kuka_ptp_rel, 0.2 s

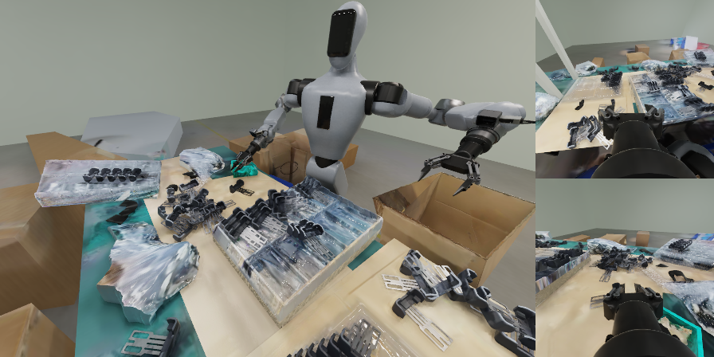R joints -128 52 54 135 46 -10 16, 327 -381 97, 87 -12 -49, -12 -99 4, 29. L joints 134 -51 -112 -124 -52 34 50, 302 432 272, 74 -34 -58, -42 -91 -1, 90. Camera 986 318 582, -70 -51 -50, -58 81 0

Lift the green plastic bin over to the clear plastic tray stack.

R: PTP_REL {A1 -2.39, A2 9.37, A3 -6.75, A4 0.97, A5 -9.09, A6 10.63, A7 6.21}
R: GRIP(28.4)
